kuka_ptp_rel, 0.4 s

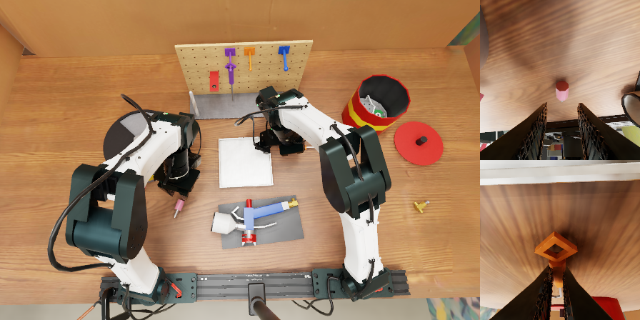R joints 24 132 97 -64 20 -66, 384 -146 15, -1 -37 -93, 100 1 -1, 13. L joints -13 111 72 -75 -3 6, 238 200 56, -39 13 -91, -34 -94 1, 36. Camera 68 26 801, 34 0 -94, -3 -100 -1

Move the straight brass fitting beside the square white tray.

R: PTP_REL {A1 -1.20, A2 -4.75, A3 0.72, A4 -4.22, A5 -1.36, A6 1.05}
R: GRIP(0.0)
L: GRIP(37.4)
